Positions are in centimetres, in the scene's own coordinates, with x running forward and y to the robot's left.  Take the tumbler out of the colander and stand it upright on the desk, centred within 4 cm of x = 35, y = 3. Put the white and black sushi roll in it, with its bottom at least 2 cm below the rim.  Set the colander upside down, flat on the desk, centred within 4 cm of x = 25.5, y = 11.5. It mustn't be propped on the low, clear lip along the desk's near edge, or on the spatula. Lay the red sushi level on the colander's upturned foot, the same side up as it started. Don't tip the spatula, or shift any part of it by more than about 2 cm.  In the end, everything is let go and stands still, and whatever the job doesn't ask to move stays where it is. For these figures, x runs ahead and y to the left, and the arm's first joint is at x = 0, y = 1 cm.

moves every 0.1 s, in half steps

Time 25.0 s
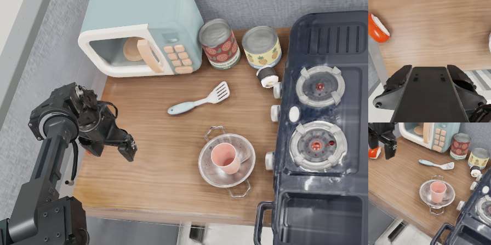C557 R416667335498600494404499527052

R524500499
R545498496503500499500
R563502493
R574502487501506498500
R572504486501506498500
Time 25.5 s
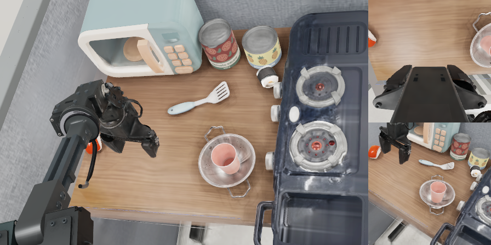C557 R427667335498600496404499526052

R574504487
R575506485
R577508486501506498500
R548506487501506498500
R545508486
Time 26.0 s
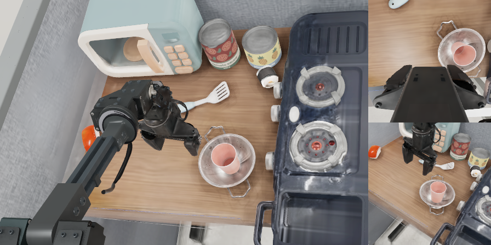C557 R443668334498600498404499528052

R548512487
R549512485499504497500
R540512486
R529512486
R520514489
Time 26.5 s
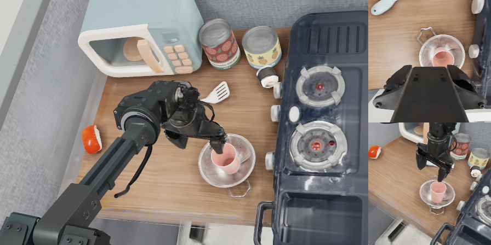C557 R453669334500600502404500528052

R515518491497502501500
R513522490
R509520489
R507520488
R507518488496502500500
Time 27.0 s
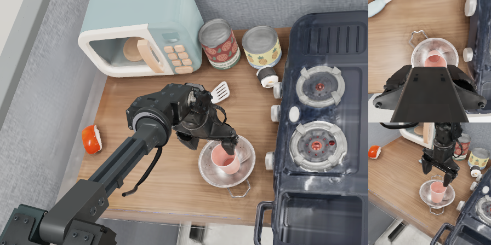C557 R457671334501600503404500529052

R509518489
R502516490
R498512488
R496510490
R496510490
R496510490
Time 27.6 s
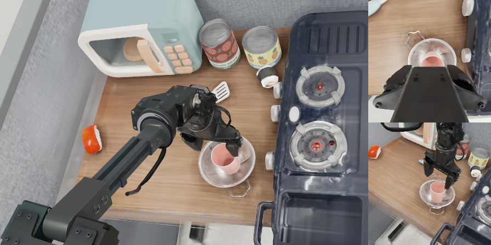C557 R458672333501600503404500529052

R497508490
R498506495
R499504497
R499502497
hold
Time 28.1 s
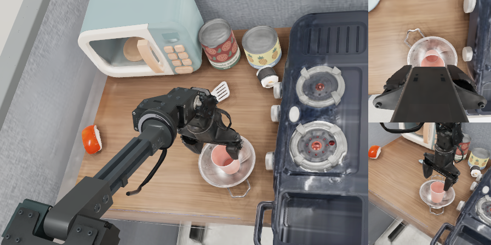C557 R458673333501600501404500529052

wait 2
R503514497
R510528496
R508534497
R505532498
R501526498
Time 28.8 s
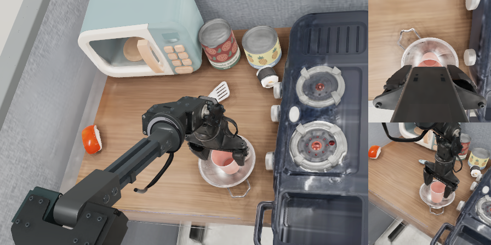C557 R459680332501600501404501529052

R500522500
R500514500500500500481
R498506499500500500481
R500500500502500501490
R499500502502500501492
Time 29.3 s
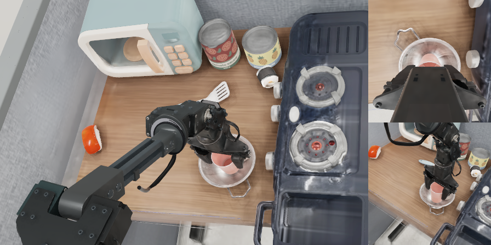C557 R459682332501600501404501529042

R499500502502500501492
R499500502502500501492
R498472504
R496446505
R492430514
R494416532508500497490
R498438536510500496490
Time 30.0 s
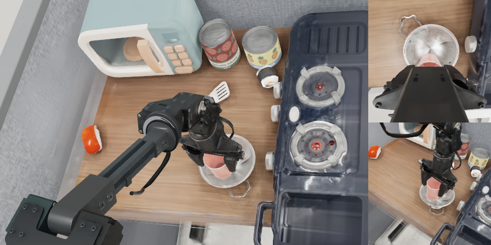C557 R457675329498600493405500531042

R507460531513500494490
R505474526510500496490
R504476523510500497490
R504476523510500497490
R505476524510500496490
R503480519508500497490
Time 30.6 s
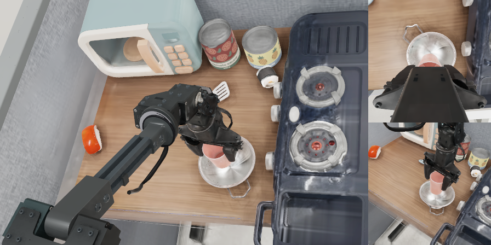C557 R458672331499600497405500531042

R501490509
R500494504
R501496503
hold
hold
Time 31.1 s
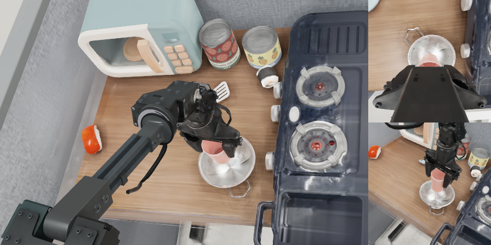C557 R458671332499600498405500531042

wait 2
R488488519500496500490
R477478540500492500490
R466482557500480500490
R463492560497470501490
R468504547495472502490
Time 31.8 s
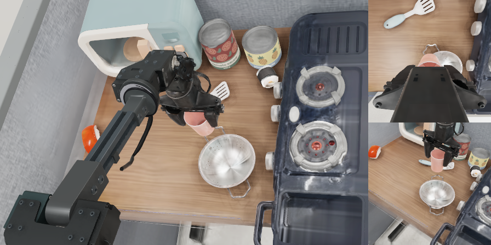C557 R452664344500600501402500519042

R468518547497470503490
R467528554497464503490
R475528535495476502490
R479548524495478502490
R482562523495474502490
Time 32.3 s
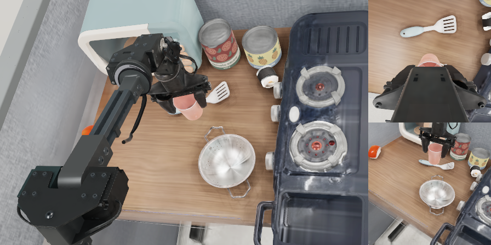C557 R447669353500600500400500494042

R486552518497482503490
R491548507497492503490
R495546502
R494538498
R494538493495500502490
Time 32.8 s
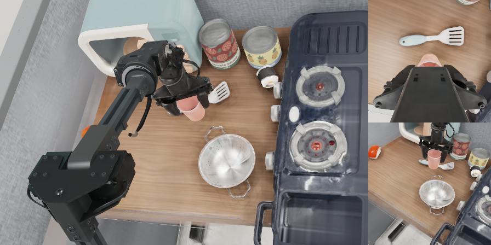C557 R446676357501600502401501488042

R493540491495500502490
R494542487492500503490
R496538488492500503490
R497538486492500503490
R495538485492500503490
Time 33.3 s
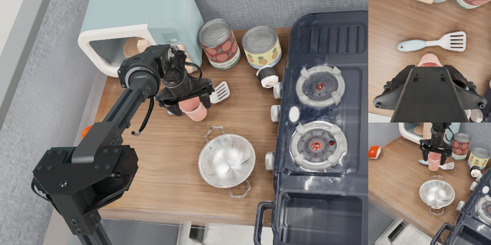C557 R446680359501600504401502488042

R494534483492500503490
R494526483492500503490
R495524481492500503490
R497520480492500503514
R498514478490500503511
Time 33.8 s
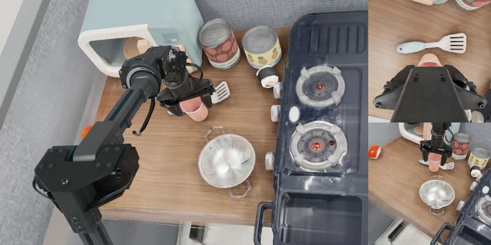C557 R446680359501600504401502488047

R496514479490500503508
R495516481492500503500
R497518481492500503500
R497520480492500503500
R496520479492500503500
R497520481492500503500
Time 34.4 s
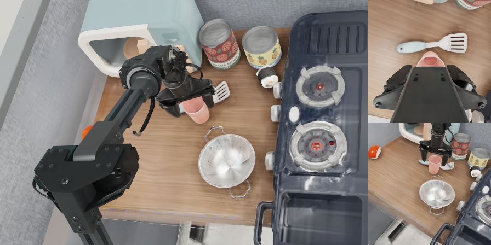C557 R446681359501600504401501488051

R499518482493500501500
R499510487
R499506491
R499504497
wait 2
R505484498
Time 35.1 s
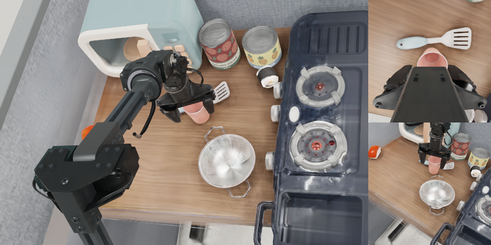C557 R446682357500600501401500488051

R509466499
R517448500
R523428507506498496500
R542440530510492487500
R567458549514490482500
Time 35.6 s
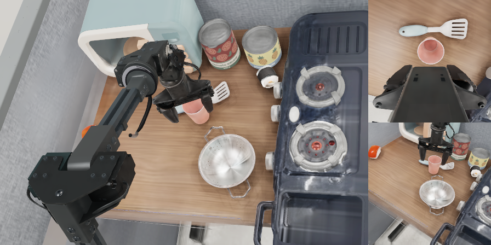C557 R448674355503600497402502481051

R565468552513492484500
R565488548510494485489
R568504549509494484489
R572506551508494486493
R568510549510494487500
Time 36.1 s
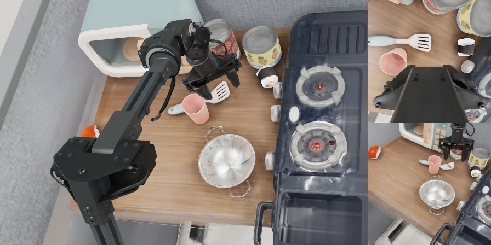C557 R462675363513599501404513474040

R562508544510494487500
R553506539507496488500
R545502538509498489500
R535498531510498491500
R531498525507498492500
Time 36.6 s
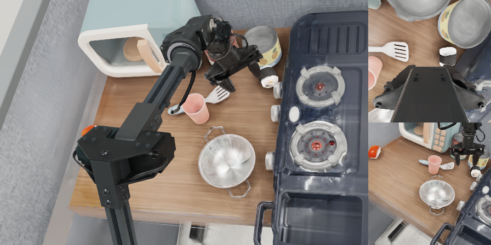C557 R470680368518598502406518471040

R529496525508496490500
R527496524508498490500
R526496521507498492500
R525496523509498493500
R525494523509498493500
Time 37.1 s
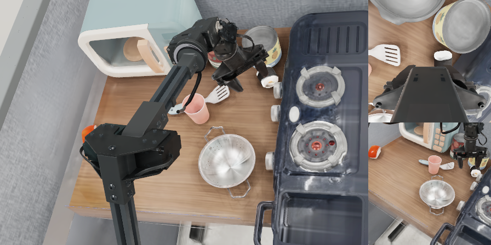C557 R473682369521598504407521469040

R523494522507498492500
R520488521507500492500
R516486519507500494500
R516482519509500495500
R514482519509500495500
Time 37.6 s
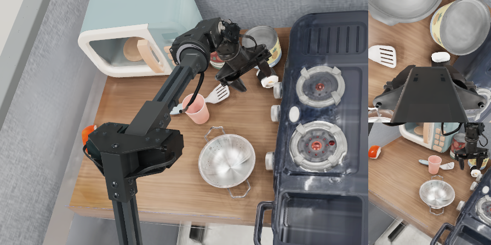C557 R474683370522597504408522468040

R512484518509500495500
R514484519509500495500
R512488513
R508494507
R503498503
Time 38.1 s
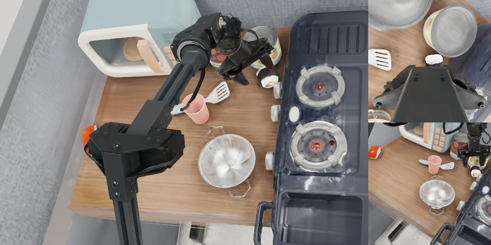C557 R475682372524597507408525469040

hold
hold
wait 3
R505502504
R510504508
R510514506
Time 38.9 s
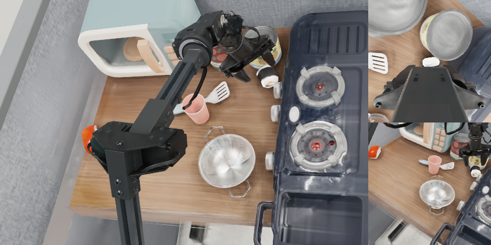C557 R477682374525597508408526469040

R509520499
R507522499
R504518500
R503516499
R504514500
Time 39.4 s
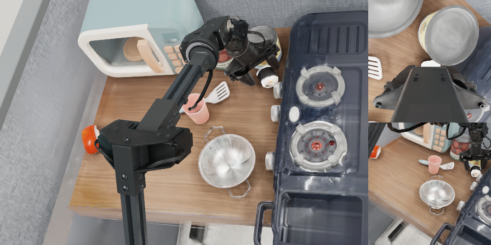C557 R478686374524597508408525469040

R504516500
R504516500
R505512498
R503504499
hold
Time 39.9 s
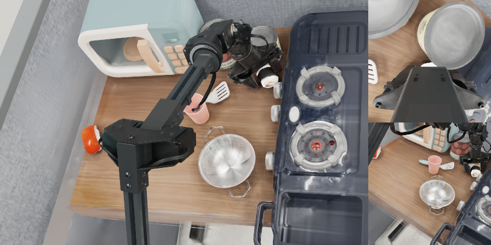C557 R478689374524597508408525469040

hold
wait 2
R501500498500500500481
R501500498500500500481
R500500500500500500490
R501500498500500500491
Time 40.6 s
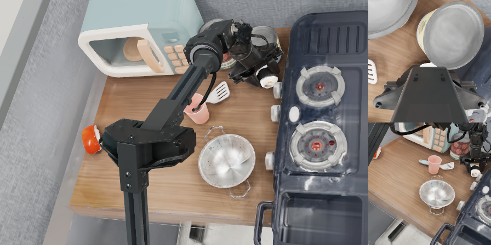C557 R479688374524597508408526469030

R500500500500500500492
R500500500498500499492
R493478497500500500490
R489458495
R481450492516504502490
R476442495533508505490
R473448482532510506490
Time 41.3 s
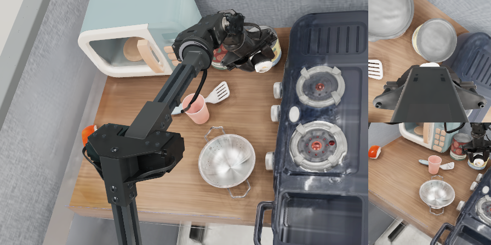C557 R477677376526594524408532475029

R473464476525510508490
R481484477510506506490
R486500481500504504490
R490512483496504505490
R490514483496502505490
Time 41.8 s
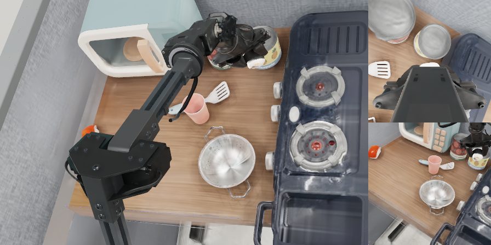C557 R476672375525591533407533481029

R490512483496502505490
R490514483493502506490
R493508491
R496502494
R496504494
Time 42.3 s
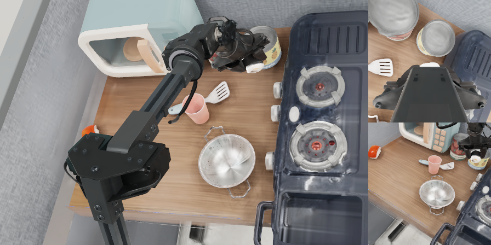C557 R475674374524592531407531481029

hold
hold
hold
R492494499514504502490
R484490496531506504490
R480486492537506504490
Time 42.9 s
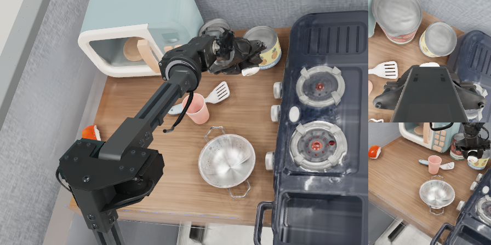C557 R472673373523588542405530488029

R480482490537508504490
R474484489535508504490
R473484487535508504490
R468484487537506504490
R467486486536506506490
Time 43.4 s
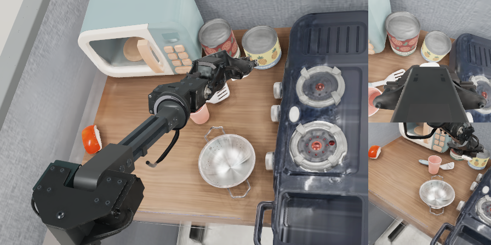C557 R468670369525570567404526509029

R463488485535504504490
R458490485537502504490
R457492485535500504490
R455494484535500505490
R455496484535500505490
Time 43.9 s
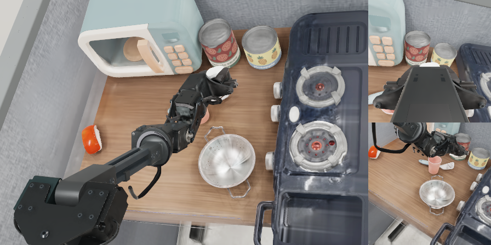C557 R459667366526544586404517520029

R455500484535500505490
R455504484535500505490
R458512485529500503490
R470518490514498503490
R475522492514498503490
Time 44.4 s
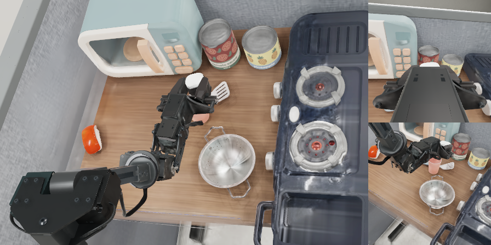C557 R451664363526518595404507525029

R479516494521500502490
R480524492515500500490
R485522494506500500490
R486522497506500500490
R489520495511500500490
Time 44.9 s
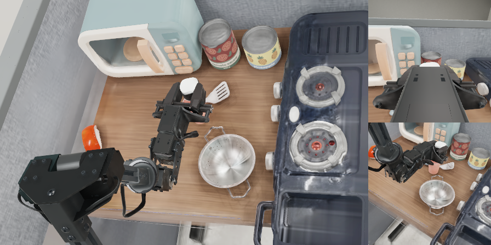C557 R449666361528504596404502528030

R486526497509498499490
R488526497509500499490
R492518499
R494514500
R497506501
